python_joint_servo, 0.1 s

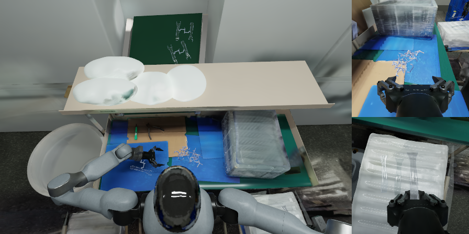R joints -29 -34 -90 85 63 17 -35, -77 -684 83, 19 6 -98, 24 -97 -2, 24. L joints 27 -15 42 -112 -42 9 38, 344 93 128, 9 -79 -61, -99 -11 0, 101. Camera -85 -7 1368, 52 1 -85, -1 -100 -2
right.servo_j([-0.502, -0.598, -1.565, 1.478, 1.092, 0.291, -0.615])
right.gripper.move(0.024)
left.servo_j([0.464, -0.259, 0.733, -1.963, -0.739, 0.149, 0.664])
left.gripper.move(0.101)

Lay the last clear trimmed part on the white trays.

right.servo_j([-0.441, -0.505, -1.674, 1.408, 1.112, 0.316, -0.554])
right.gripper.move(0.000)
left.gripper.move(0.102)
